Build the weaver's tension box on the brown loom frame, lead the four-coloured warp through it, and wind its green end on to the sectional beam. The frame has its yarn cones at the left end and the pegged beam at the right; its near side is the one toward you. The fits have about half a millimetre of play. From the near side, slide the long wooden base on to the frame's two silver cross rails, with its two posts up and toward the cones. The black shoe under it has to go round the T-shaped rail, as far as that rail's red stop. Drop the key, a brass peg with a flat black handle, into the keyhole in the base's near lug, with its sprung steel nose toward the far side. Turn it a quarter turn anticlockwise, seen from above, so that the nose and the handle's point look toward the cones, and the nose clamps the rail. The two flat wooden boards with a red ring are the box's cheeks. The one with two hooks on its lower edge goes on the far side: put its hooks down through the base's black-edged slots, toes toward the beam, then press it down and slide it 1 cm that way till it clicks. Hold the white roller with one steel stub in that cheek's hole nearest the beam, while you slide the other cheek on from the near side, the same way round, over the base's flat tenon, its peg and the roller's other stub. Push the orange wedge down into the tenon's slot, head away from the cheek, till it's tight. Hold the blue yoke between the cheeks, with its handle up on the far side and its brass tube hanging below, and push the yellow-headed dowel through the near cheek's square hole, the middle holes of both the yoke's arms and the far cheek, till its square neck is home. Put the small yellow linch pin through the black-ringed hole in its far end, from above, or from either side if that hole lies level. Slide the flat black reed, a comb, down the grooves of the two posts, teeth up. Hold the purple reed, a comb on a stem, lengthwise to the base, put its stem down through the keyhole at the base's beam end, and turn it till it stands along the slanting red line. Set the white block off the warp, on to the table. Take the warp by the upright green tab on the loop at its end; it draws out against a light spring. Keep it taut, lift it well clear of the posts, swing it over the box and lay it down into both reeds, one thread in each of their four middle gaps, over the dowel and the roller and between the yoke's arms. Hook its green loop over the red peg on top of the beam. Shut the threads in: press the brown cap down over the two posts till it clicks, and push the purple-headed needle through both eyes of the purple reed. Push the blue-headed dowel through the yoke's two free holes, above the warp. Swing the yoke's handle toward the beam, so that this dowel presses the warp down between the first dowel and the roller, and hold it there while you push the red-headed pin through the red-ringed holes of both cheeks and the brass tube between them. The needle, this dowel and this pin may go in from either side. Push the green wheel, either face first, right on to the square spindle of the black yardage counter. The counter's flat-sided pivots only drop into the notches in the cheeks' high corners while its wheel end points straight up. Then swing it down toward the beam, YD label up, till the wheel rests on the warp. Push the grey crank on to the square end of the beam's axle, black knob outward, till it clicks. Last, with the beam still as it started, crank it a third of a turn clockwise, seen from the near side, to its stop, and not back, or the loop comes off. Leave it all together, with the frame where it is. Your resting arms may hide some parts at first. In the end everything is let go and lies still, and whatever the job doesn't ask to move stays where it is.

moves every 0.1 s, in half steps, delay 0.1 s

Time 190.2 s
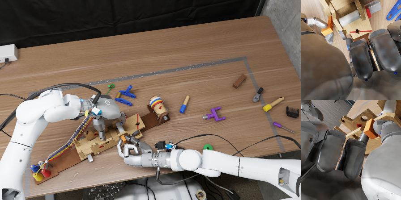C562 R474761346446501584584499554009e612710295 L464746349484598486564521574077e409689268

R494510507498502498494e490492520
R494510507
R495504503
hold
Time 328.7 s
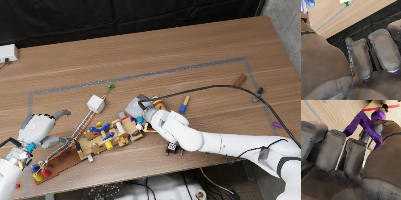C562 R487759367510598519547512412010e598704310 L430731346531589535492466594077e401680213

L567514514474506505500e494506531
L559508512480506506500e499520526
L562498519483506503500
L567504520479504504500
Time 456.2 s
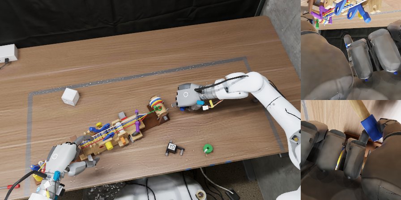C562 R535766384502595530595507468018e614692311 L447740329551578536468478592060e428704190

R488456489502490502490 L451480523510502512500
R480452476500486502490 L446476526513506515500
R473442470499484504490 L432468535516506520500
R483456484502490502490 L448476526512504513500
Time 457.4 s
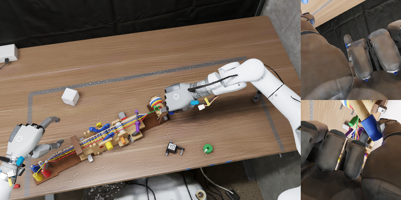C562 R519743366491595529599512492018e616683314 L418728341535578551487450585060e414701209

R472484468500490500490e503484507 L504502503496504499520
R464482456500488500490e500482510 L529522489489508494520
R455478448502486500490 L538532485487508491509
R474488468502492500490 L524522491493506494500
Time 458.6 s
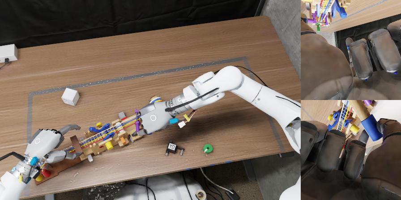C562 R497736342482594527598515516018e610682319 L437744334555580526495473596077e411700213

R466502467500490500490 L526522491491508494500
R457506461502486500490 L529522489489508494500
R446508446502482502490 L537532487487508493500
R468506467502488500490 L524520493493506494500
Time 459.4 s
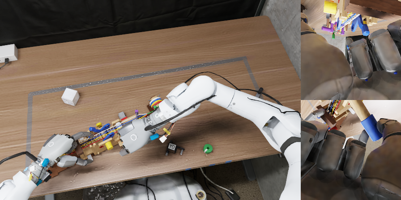C562 R480741328475594525592515535018e595686323 L444750331561578515499481598077e411701216

R470552488504480501490
R481550494502484498490
R483538492500486498490
R491520494498492500490
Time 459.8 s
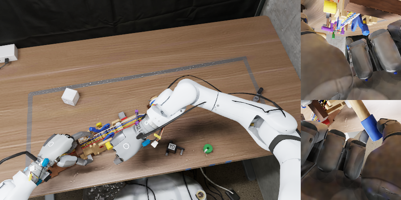C562 R475751327472593525587514547018e588687325 L444750331561578516500481598077e411701216

R493514503e494484509
R496518511e496482509
R499522514
R498518510
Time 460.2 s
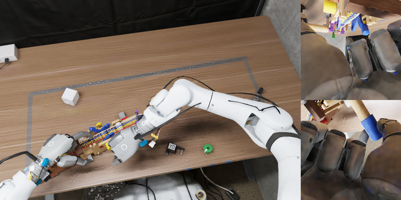C562 R474754328472593523587514548018e585686326 L444750331561578515500481598077e411701217

R495514505
R496514507
R496512507
R497512505
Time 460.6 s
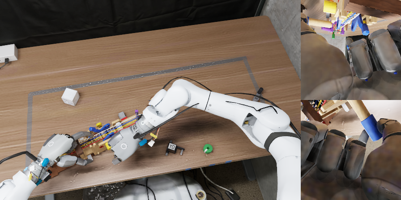C562 R474757329472593523587514548018e584686326 L444750331561578515500481598077e411701217

R497506504
Re499490504
Re501490504
hold
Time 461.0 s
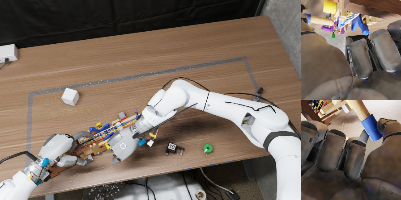C562 R473758329471593523587514548018e583685327 L444750331561578516500481598077e411701217

hold
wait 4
R497500504502498498490
R494502509503498496490
R494500507
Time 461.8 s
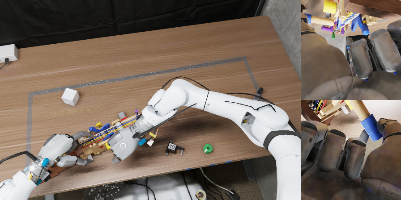C562 R473758330472593524586513549018e582684327 L444750331561578516500481598077e411701217

hold
hold
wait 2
R500502502
R499500506498498498490
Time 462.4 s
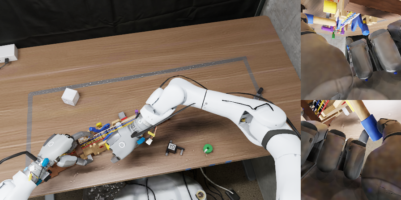C562 R472758331473593524586513549018e580684328 L444750331561578516500481598077e411701217

R496500507
R496498509
R496500507
R497500505
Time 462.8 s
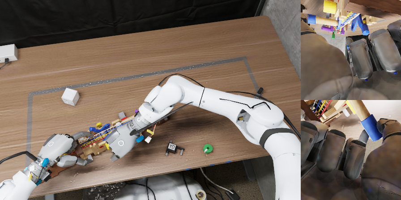C562 R472758332474594523586512549018e578683328 L444750331561578516500481598077e411701217

R494500507
R494500511
R493500513e491484506
R500500500
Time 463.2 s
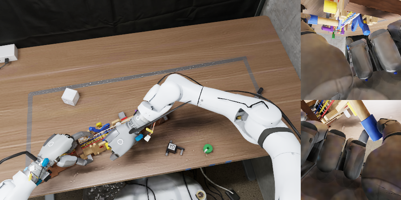C562 R471758333474594522586512550018e577682328 L444750331561578516500481598077e411701217

R500500500500500500490
hold
hold
hold
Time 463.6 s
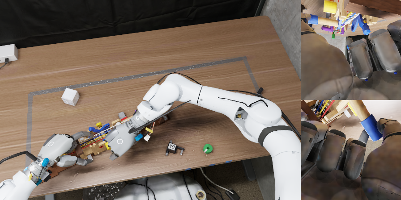C562 R471758333474594522586512550018e577681329 L444750331561578516500481598077e411701217

hold
R499500506
R496500511502502500490
R495500513
R493500513
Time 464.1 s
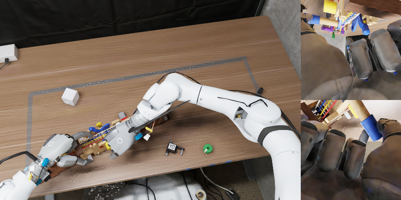C562 R471758334474594523586512549018e576680329 L444750331561578516500481598077e411701217

R491498514
R491498514
R493498513
R493500513
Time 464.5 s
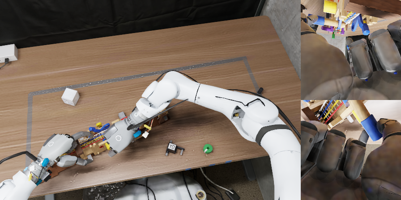C562 R469758337474594523586512549018e574680329 L444750331561578516500481598077e411701217

R493500513
R493500515
R491498514
R491498513
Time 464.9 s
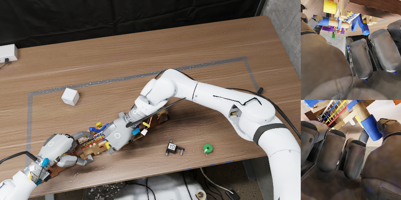C562 R468758339474594523586512549018e572679330 L444750331561578516500481598077e411701217

R494498509
R496500509
R496500507
R494500507
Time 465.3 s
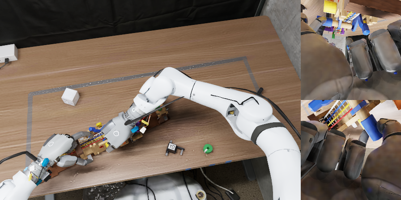C562 R467758341474594523586512549018e570678330 L444750331561578516500481598077e411701217

R494500511
R491500514
R494498511
R496498507
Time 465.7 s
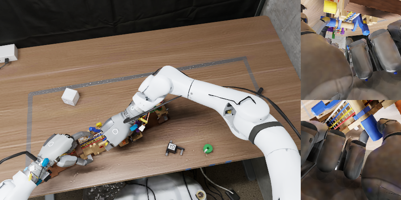C562 R466758343474594523586512549018e568677330 L444750331561578516500481598077e411701217

R497500505
R497500505
R497500504
hold
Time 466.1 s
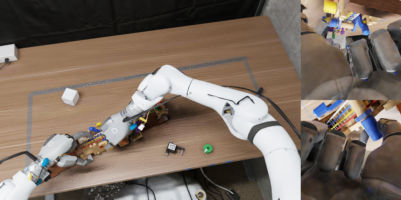C562 R466758343474594523586512549018e567677330 L444750331561578516500481598077e411701217

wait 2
R499498504
R499498506
R498498510
R498498512
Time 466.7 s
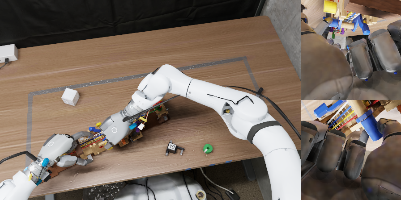C562 R466758344473594523586512549018e566676330 L444750331561578516500481598077e411701217

R498498510
R498500508
R498500508
R498500508
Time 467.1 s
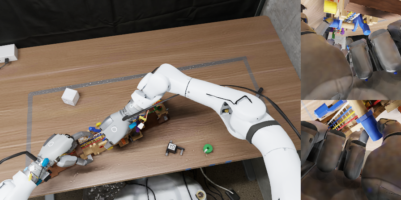C562 R466758344474594522586513549018e565676330 L444750331561578516500481598077e411701217

R499500506
R500500500500500500490
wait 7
R500500500500500500514
R500500500500500500511
R500500500500500500508
hold
hold
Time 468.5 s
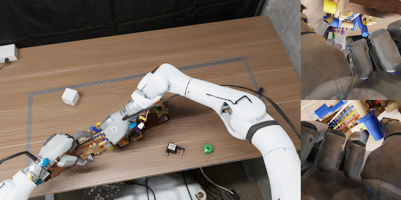C562 R466758344474594522586512549023e565676330 L444750331561578516500481598077e411701217

hold
R500498498500500500513
R500496498500500500513
R502494498500500500506
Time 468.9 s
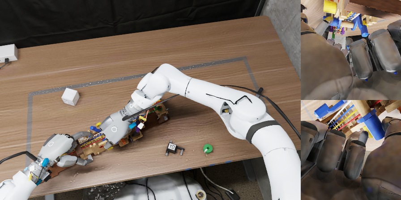C562 R465757344474594522586513550034e565676330 L444750331561578516500481598077e411701217

R504494499
R502494500
hold
hold
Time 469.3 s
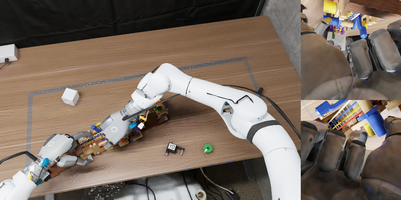C562 R466756344474594522586512550035e567676330 L444750331561578516500481598077e411700216

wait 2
R509474494500502502500 L473498491499498516500
R517448489498504502500 L447498479498496532500
R520440492494514507500 L431494470496494538460
R521446496491526513500 L431496466497494536460
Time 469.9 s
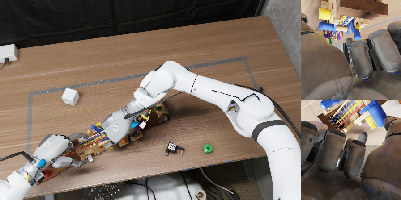C562 R468748342473594521588515545035e574676330 L436750329546587516500482598056e409696211

R518470500494520511500 L452498474497496524483
R524480501492520511523 L452498476497496524500
R527470499489524514523 L440500472498496530500
R528478504494520511511 L449496477499496524500
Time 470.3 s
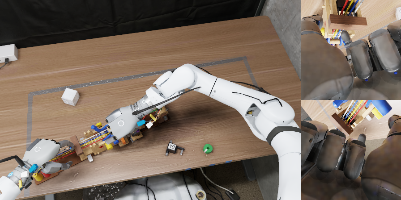C562 R472741342468593520593525528055e588680328 L425750323527595515502484599037e409691204

R534482505492522509500 L450498476499496524500
R540478506489526512500e580510469 L441504470498496530500
R539486510492520509500 L450500476497496524500
R545490509492520509500 L448500475497494524500
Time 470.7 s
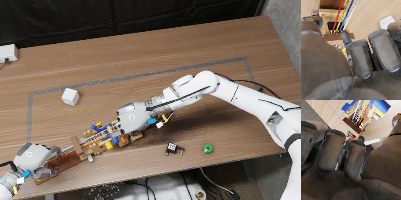C562 R479736344465591520594533512057e603682322 L415750319509599514502486599037e410689198

R549482512489526512500 L439504471498494530500
R544488513492522509500 L452504476499496524500
R551492512492522509500 L451504478499496524500
R558486514489526514500 L440510474498496530500
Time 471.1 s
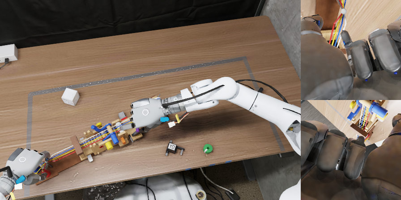C562 R487732347461590521591541495057e615682315 L404751314489599513502487599037e412688194

R550494514492520509500 L455506479500496522500
R553498513492520509500 L461508480500496522500
R560490518489526512500 L451514478498494528500
R556498517492522509500 L461512480500496522500
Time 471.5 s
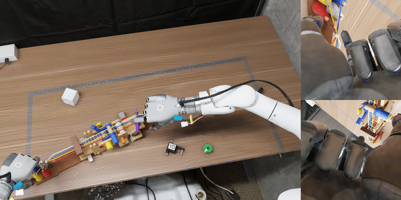C562 R498729351457588522585547477057e626680306 L393754310470595511502489599037e415688190

R554502515492520509500 L465514483500496522500
R560496516489524512500 L457522481498496528500
R559502520490522508500 L469520483498496522500
R560504516490522508500 L477526485498496522500
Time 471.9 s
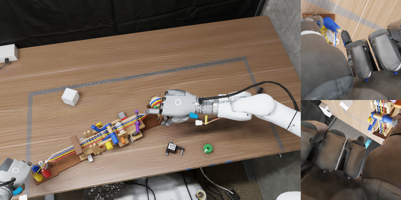C562 R509728355454586523577551462057e635676297 L385757307453588509501490600037e418690187

R563500521490524510500 L468532487498496528500
R560504518492522509500 L478532487498496522500
R560504518492522509500e522480460 L486536491498498520500
R565504519490524510500e521476459 L481542492499496526500
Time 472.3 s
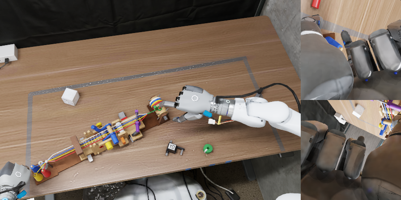C562 R520727360451583526565554447057e640671290 L378762305437577507501491600037e421692185

R560508518490520508500 L489542492498496522500
R560510516490522508500 L493546496498498512500
R565504521489526512500 L484548501500498508500
R563506519490524510500e511514445 L482544498
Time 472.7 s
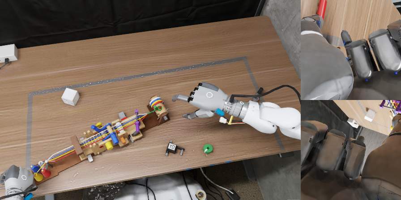C562 R531726364450582528553555436057e643669283 L374771304427568505500492600037e423694185

R572510519487528512500e512510441 L496524499
R572508519487528512500 L498506500
R566510515490526510500
R547512508493518507500e507526455
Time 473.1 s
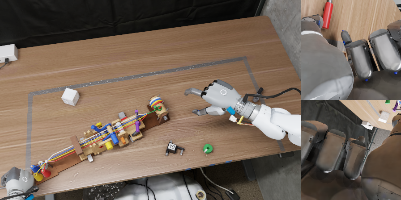C562 R542725369448579532538555425057e644671275 L373774304427569505499492600037e423696186

R532514502493512505500e506550452
R525504505494512507500
R524498511497512505500
R519500506497508504500e497544465
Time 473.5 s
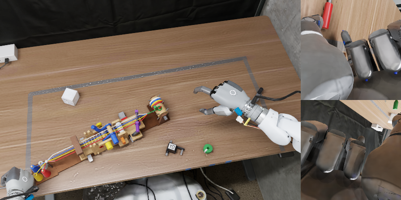C562 R547727370448579533530553420057e645677267 L373774304427568505499492600037e423696186

R516502503497506504500e493554462
R513496507497508505500
R514492509499508504500
R515498505499508504500
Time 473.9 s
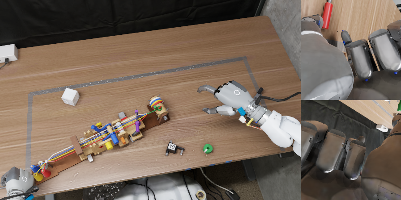C562 R550727371448578534525552418057e644684262 L373774304427568505499492600037e423696186

R510502502e494526480
R504502501e495524487
hold
hold
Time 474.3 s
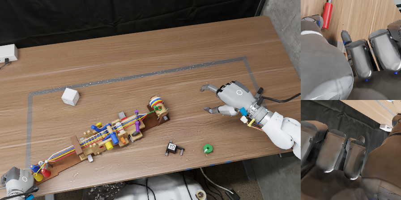C562 R552727371448578535522552417057e644686260 L373774304427568505499492600037e423696186

hold
hold
L492512500500500502494
L485522501500498502494
L486526499
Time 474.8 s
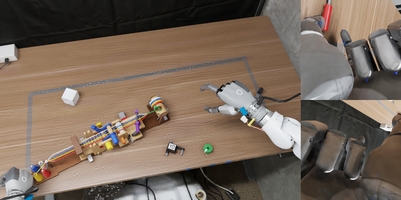C562 R552727371448578535522552417057e644686260 L371776304426568504498492600030e423696187

L494516501
L494512501
L493512503
L494514501
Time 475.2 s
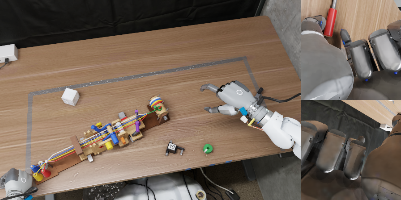C562 R552727371448578535522552417057e644686260 L370779304427568504498492600030e423698188

L494514501
L498510502
L498506502498500500491
L498506502498500500491
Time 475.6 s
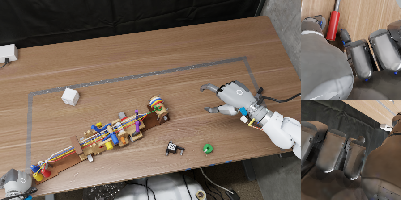C562 R552727371448578535522552417057e644686260 L369780304427568504498493600025e423698189

L498506500
L500508500
L500504500500500500480
L500502500500502500480
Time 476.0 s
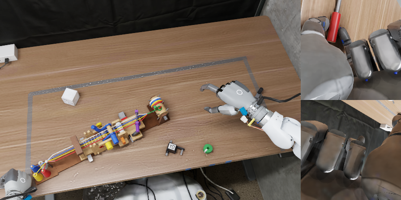C562 R552727371448578535522552417057e644686260 L368781304427568503498493600010e422699190

L502500500500502500493
L500500498500500500493
L500502498500500500493
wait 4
R471502492496490491500 L500472500
R442502484493480482500 L500442500
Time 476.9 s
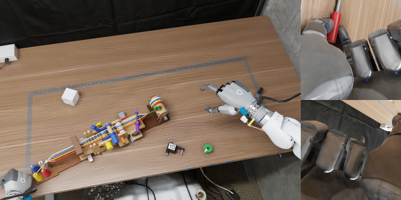C562 R550728371449580532525550417057e644686261 L369780304427569504498493600010e422698189

R453494488498484487500 L497450504
R457496491498486489521e489518522 L512454511497506505493
R450504486495484485521e484526529 L534454515491512504493
R438492485497480487510 L542440525493516505493
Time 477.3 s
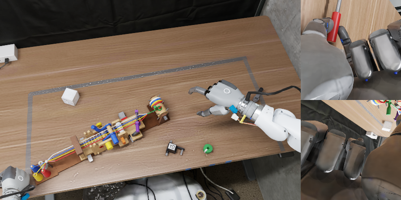C562 R540729367455586523540543419076e643685269 L372771305426567504502496600010e420693188

R437488489499480485500 L542440525493516507493
R439494488497480483500e477520552 L547446522493518507493
R437492487497480485500e471532551 L551446523493518507493
R456488495499488494500 L530464512495510505493
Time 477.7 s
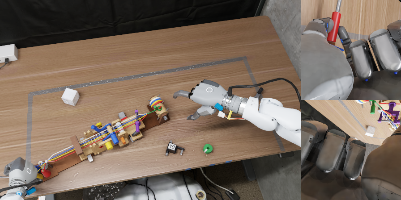C562 R529729364463592514556534424077e639688278 L381760309425565509514502599010e416688189

R456488495500486492500 L534466513495512505493
R449498488497482487500 L548462514493514507493
R437494487497480487500 L561452521493518507493
R458490496498488491500 L538468514495512505493
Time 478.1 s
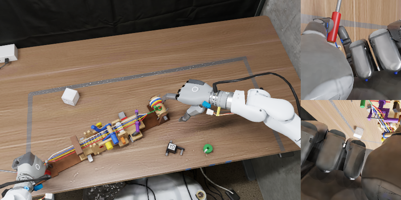C562 R520729362470595509567527431077e633692286 L390753312423563513522507597010e413685191

R458490494498488491500 L536470511495512505493
R451498490497484487500 L551468510491516506493
R438496485497480485500 L566460517491520506493
R456492493498488491500 L540472514497512505493
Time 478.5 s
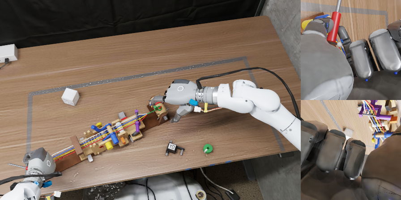C562 R511729360479598504576519437077e626695296 L400748314423562517532514594010e409682194

R456492493497488493500 L540474512497512505493
R451500490497484487500 L555476509493516507493
R438498483495480485500 L571470514491520506493
R457492491498486491500 L543478511495512505493
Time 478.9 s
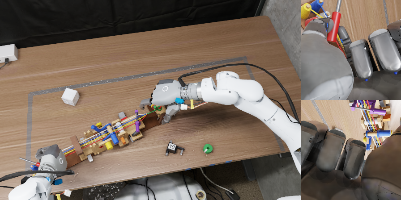C562 R502729357487599499583510445077e616696306 L410744315423560521540519590010e406678199

R458494494498486491500 L545482511494514507493
R453500490497484485500 L560486506493518507493
R438498483495480485500 L576482509491522506493e479482555
R457496489498488491500 L546488505495514505493e488496538
